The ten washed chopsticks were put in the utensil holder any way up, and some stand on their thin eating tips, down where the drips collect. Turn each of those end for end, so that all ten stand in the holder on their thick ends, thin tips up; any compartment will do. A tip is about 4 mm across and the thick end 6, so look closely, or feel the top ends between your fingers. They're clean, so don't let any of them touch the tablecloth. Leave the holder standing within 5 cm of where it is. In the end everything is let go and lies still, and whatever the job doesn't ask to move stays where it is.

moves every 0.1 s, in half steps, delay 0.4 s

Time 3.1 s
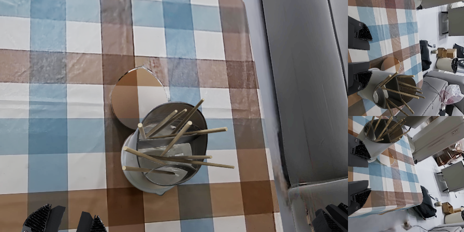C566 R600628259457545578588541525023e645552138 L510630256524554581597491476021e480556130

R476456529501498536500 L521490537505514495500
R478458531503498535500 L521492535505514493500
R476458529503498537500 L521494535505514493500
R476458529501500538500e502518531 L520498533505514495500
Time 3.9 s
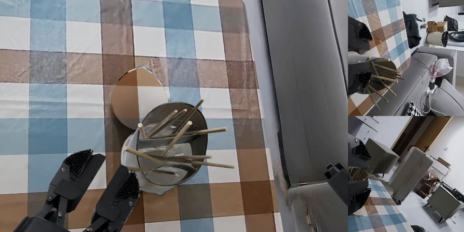C566 R588608271438511578551581529023e645558148 L520625271546545576588485456021e475563144

R484476516501498524500 L509500511503510496500
R481474518501498522500e501512524 L504500513503508496500
R490486513500500512500e508504517 L503498508
R491490507501498510500 L501500504500504498500
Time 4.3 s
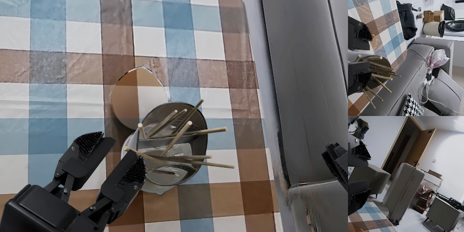C566 R584601275436497577533589531023e645562153 L523625276554542573584483448021e473565150

R491490507500498512500 L503500505502506498500
R491490509501500510500 L501500504
R493490507501500510500 L501500504500504498500
R493490505501500510500e507502511 L504500503
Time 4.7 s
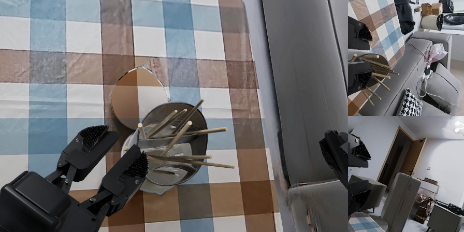C566 R582596278437488576520593532023e644564156 L524624277558539571581482444021e473566154

R493490507499500508500e510502514 L501500506502504500500
R494496503
R496498501500498502500
R498496502501498504500 L502500502
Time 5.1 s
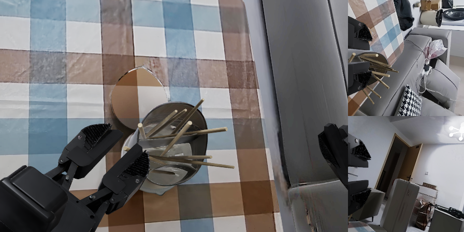C566 R580593280438482576513594532023e643565158 L525624278561538570579481441021e472566155

hold
hold
hold
hold
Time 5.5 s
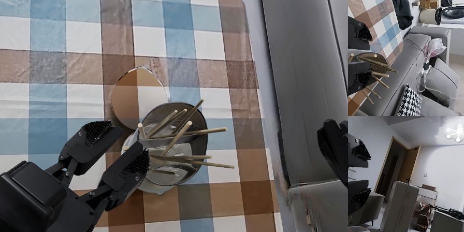C566 R579592280438480576510594532023e644565159 L525624279562538569578482440021e472566156

R496500501 L503506505498502498500
R492500501500500502500 L509510511
R486500500499500504500 L521512525
R480500501499500506500 L532514531
R478500501499500506500 L527510526
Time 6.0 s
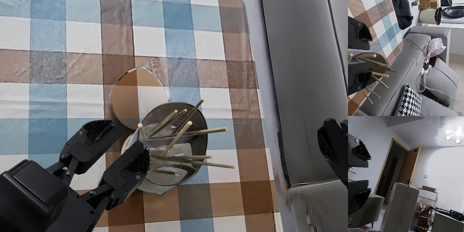C566 R579592280438480576509594532023e644565160 L525625279562538569578482440021e472566157

R480500501501500506500e499504510 L517506521
R480500501501500506500e502504512 L507504511500500498480
R478502501 L503500505500500498480
R478500499499500504500 L496480499500500500486
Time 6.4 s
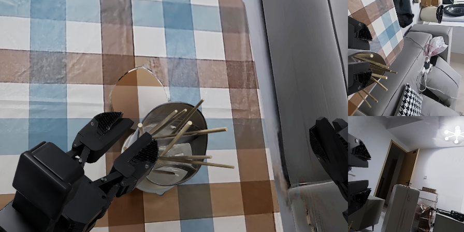C566 R576592281438478576506595532023e642566161 L529627283563538568577481439021e475569162

R480500501499502506500 L492460501
R484502500 L484440502
R490500501501500504500e508502513 L480432499
R494500501e512500516 L478426497
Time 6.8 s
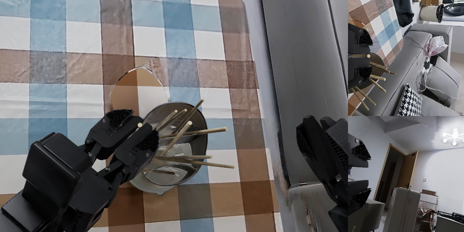C566 R572592281439475575502595532023e641567162 L531628285563538568577480439005e476569164

R492502499 L484452498
R496502499500500502500 L486454498
R498500502 L482442496
R496500501 L478424501
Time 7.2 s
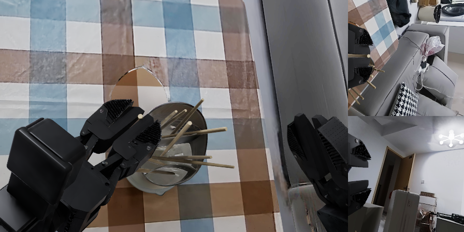C566 R569592281441473576499595533023e639568163 L528616285563538567577480439005e471567161

Re511498510 L484448500
Re515498510 L486450498
L482440496
L478424501
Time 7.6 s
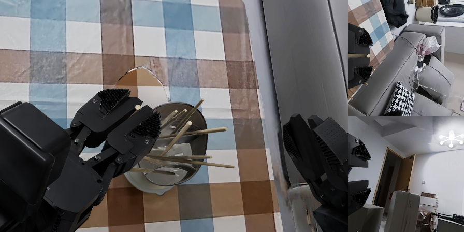C566 R568592281441472576497595533023e640568164 L525605284563538567577480439005e467564159

L484448500
L486450500499498492496
L486448498498496486496
L486450500499496490496
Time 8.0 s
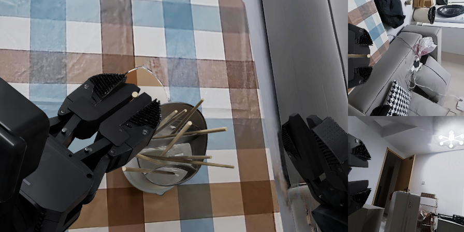C566 R568592281441472576497594533023e641568165 L521594284564538567577480439005e464562158

L494478497497496479496
Re511498508 L498492502494494467496
Re511498508 L498510500491492460496
L498510502491492460496
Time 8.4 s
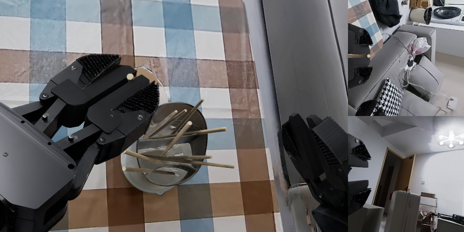C566 R568592281441472576498594533023e641568166 L518583284564535568576475440005e463561158

L500514500491492460496
L500510502491492460496
L500512500491494462496
L498510502491494462496
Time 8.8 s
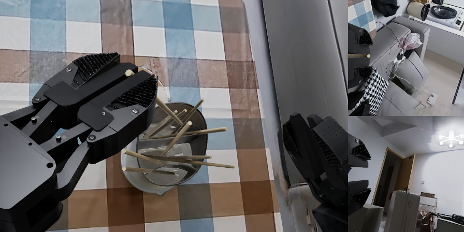C566 R568592281441472576498594533023e643568166 L518582284569522569570455444005e468564156

L497508504491492460496
L497508504491492460496
L500510502493492461496
L500510502493492461496e514504500
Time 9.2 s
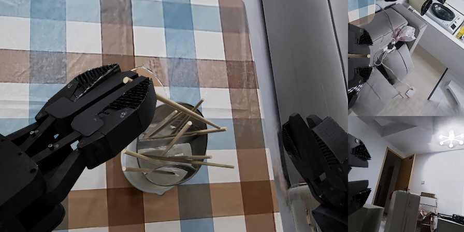C566 R568592281441472576498595533023e643568166 L519585283570507571557434451005e476567155

L500510502491492460496e506502501
L502514500491494462496
L502512500491494462496
L502510502491494462496
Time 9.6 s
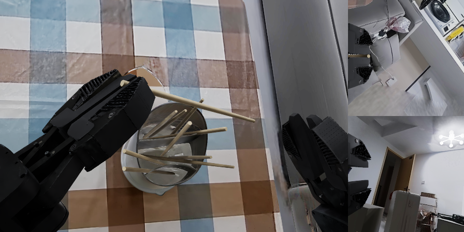C566 R568592281441472576498595533023e643568166 L519586284566491575537418457005e483570156

L500508502492494469496e500500502
L500508502494494473496e488498500
L502508498496498487496
Re507498507 L505506497
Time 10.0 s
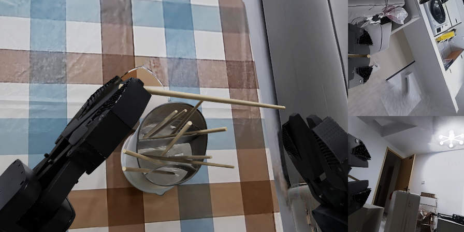C566 R568592281441472576498595533023e643568166 L519588284558479578515408464005e485571156

Re507498507
hold
hold
hold
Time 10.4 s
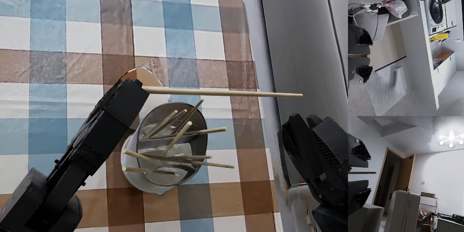C566 R568592281441472576498595533023e643568167 L519590284553474581502405468005e486571157

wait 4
R495498507
R488494513501502496500
R478488525
R469482534 Le476494501
R474482531 Le471492502
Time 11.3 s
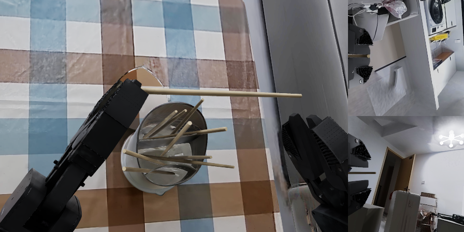C566 R568592281441473576498595533023e643568167 L519590284553474581502405468005e485571156

R481490520 L504502499
R491498509500500500477 L504502499
R495500503500500500477
R496502499500500500486
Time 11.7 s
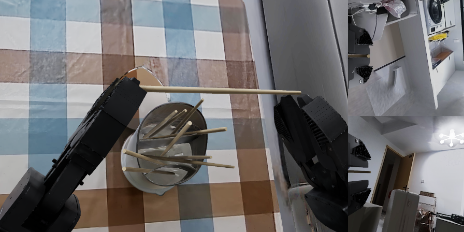C566 R564590287441473576500594533023e641569170 L519589284552473581502405468005e483570156

hold
hold
hold
L500500498500500500515
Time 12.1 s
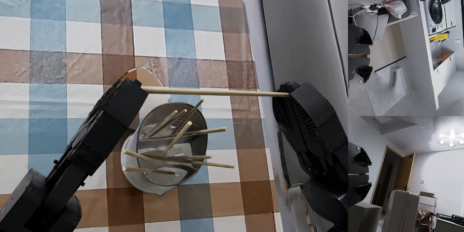C566 R562589289441473576500594533003e640570172 L519590284552474581502405468005e482570156

L498500498500500500515
L488506482502500500512
Re513496506 L478510467502500500505e474486480
R504494499505496493498e525492511 L472530454497500504500e470480472
R505492495510492483498 L475542446497500508500
R505490497508494489498 L485530466497498506500
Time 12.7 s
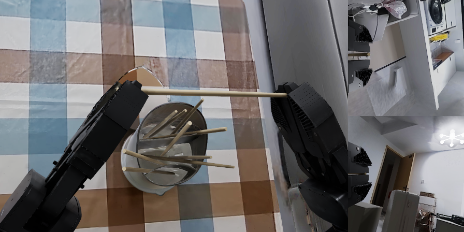C566 R562589288441473576500594533003e640570172 L519590283553473581502405468015e481569156

R505486495512492486498 L495538475498498514500
R505482491520486474498 L502550474499498522500
R509478491522484471498 L505560466496498526500
R509476491522484473498 L505558466496498526500
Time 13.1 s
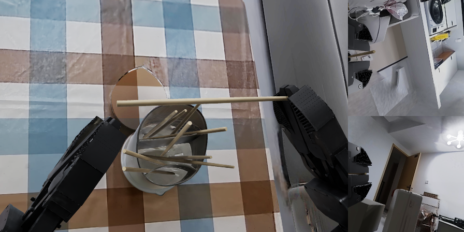C566 R562589288437475574505593536003e644569174 L515594275553474581504406467018e478567151

R508478489522484473498 L504552468497498524500
R508478489522486471498 L504550470499498524500
R508478489522484471498 L504548472498498526500
R508476489522484473498 L504546474496496526500
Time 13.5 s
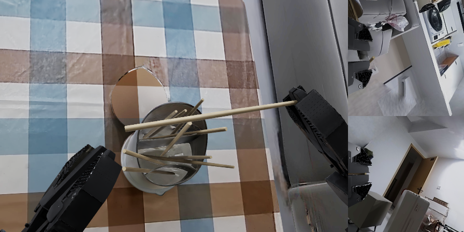C566 R563587286426478564517586549003e652565177 L515604269556484582519407468018e478565147

R507476491522484471498 L503540476497496524500
R506478489520484470498 L505536478499498524500
R508476489522484473498 L503532480499498524500
R506478489522484473498 L502530482499498524500
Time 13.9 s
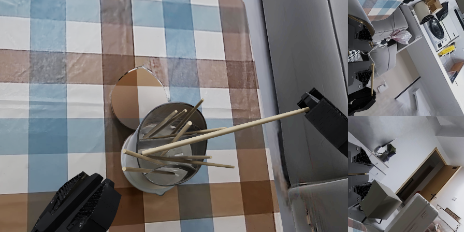C566 R565584283416487552528572564003e661560182 L516614263556495582537412470018e479564143

R506478489522484471498 L504526482498498526500
R506478489522484471498 L504524486499498524500
R503482492512490484498 L503512492500498512500e491492493
R503484492512490484498 L501512492498498514500e491492493
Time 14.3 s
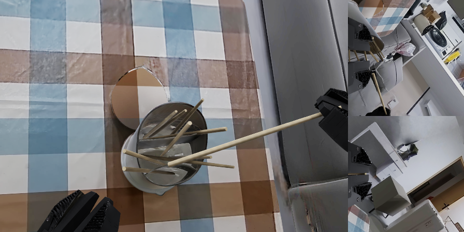C566 R566581281409499541534554577003e670552187 L516621259555506583552420472018e480562139

R504486488515488478498e519472511 L499516490497498520500
R503482494514490484498e513480508 L501510492500500514500
R503484494512492487498 L501506496500500512500
R503488490512490484498 L501508496500498516500
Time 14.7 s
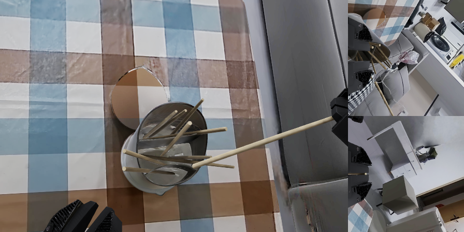C566 R568578279406511533534538586003e676545191 L517625256552515584564428473018e480561137

R503484490515488480498 L501508494500498518500
R503486492512490484498 L501508494498498514500
R503486494512492486498 L501506496498500512500
R501492496507496493498 L500502498501500506500
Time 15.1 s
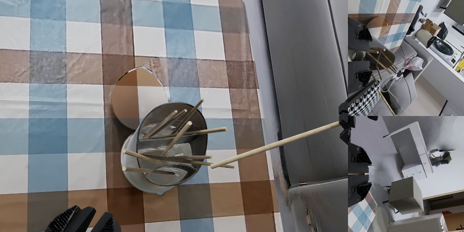C566 R569577277406520528533526591003e679540193 L517627255550521584572435474018e479559135

R498492498
hold
hold
hold
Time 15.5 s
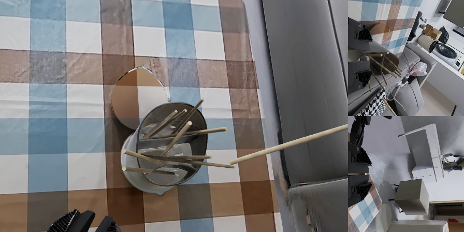C566 R570575276407529524529514594003e682535195 L517629254547527584578442475018e479558134

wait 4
R492518501500498498498
R484536502
R480556499
R480568497
R480574495
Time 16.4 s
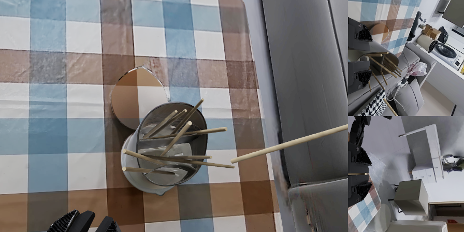C566 R569575276407529524529513595003e681536195 L517629254547526584578443475018e480558133

R488546498
R488546498
R484558500
R481576493
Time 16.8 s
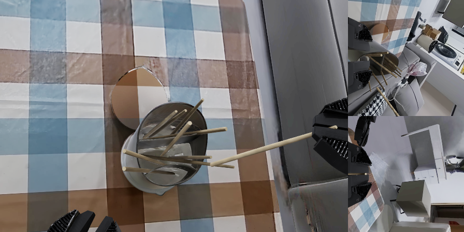C566 R565586276407529524528513595003e676543195 L517629254547526584578443475018e480558133

R488550498
R488548498
R482560500
R479576493
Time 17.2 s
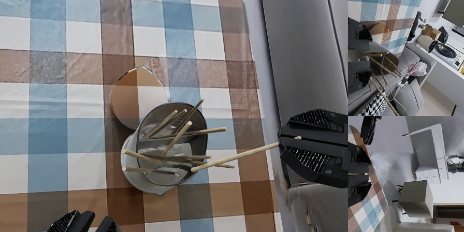C566 R562597275407529524528513595003e671550195 L517629254547526584578443475018e480558133

R488550496
R488550498
R484560500
R483566494
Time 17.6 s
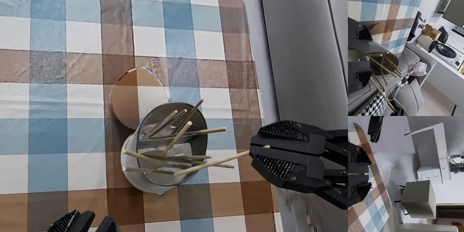C566 R559608275407529524528513595003e665556194 L517629254547526584578443475018e480558133

R488552496 L501502504
R490540499 L503502506
R494524499498500498520 L510506517
R498512500498500498520 L517512527
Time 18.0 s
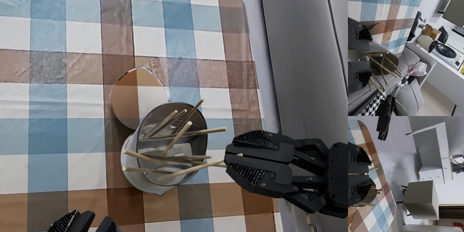C566 R556619274407529524528513595003e658561195 L517629254547526584578443475018e480558134

R514490498500500500516e508496487 L518512529
R527472492500500500507e525486481 L517512527498500502500e496514526
R541456496497504504500 L511510522e493510521
R542444502495506509500 L510506517
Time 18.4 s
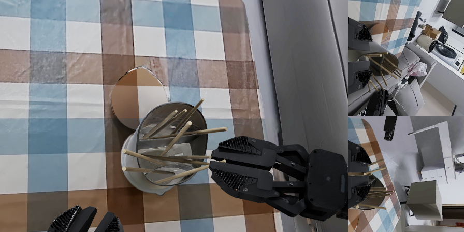C566 R554625274407530524529514595011e655564195 L518630256547526584578443475018e480560135

R536454501495504509500 L506508513
R532454504494506513500 L507506511
R533446511492508517500 L507504509
R533448511492508517500 L507504509
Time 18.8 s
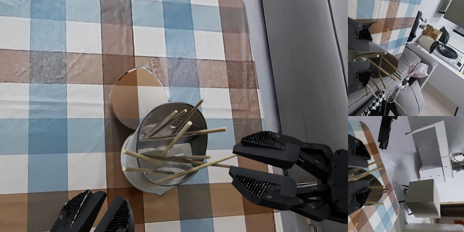C566 R560618273407528525530516594022e659561192 L521632261546527584578443475018e481562139

R525464509494506511500 L505504507
R520472505495504507500 L503504505e489502509
R518472504495504507500 L503504505e489500509
R516476504495504507500 L501502504
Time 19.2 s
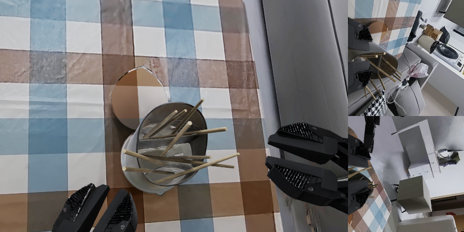C566 R567607275406519529533525591022e665557189 L522633263546527584578443475018e481564141

R512482502495504507500
R510486501497502506500 L500500502
R508490501 L500502502
R506488503497502504500
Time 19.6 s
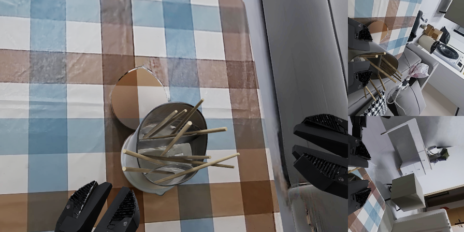C566 R572601277406513532535530589022e667555187 L523634264547527584578443475018e481564143

R506488501
R504496499
R504496501498502502500 L502500502
R504492503 L501502504
